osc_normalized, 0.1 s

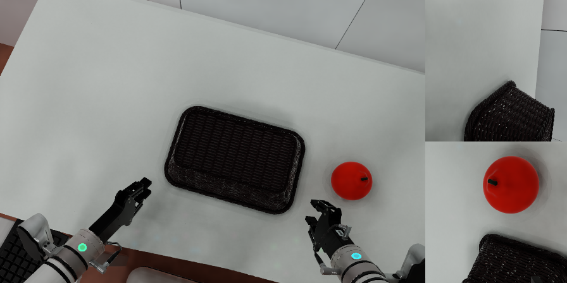R 299 -153 121, 55 31 -78, -81 -4 -58, 30. L 254 172 110, 84 -31 -44, 46 1 89, 24. Camera 154 4 914, 27 8 -96, 28 -96 0

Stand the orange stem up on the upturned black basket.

[0.071, -0.099, 0.056, -0.025, 0.160, -0.018, 0.03, -0.002, -0.001, -0.007, 0.000, 0.000, 0.000, 0.26]
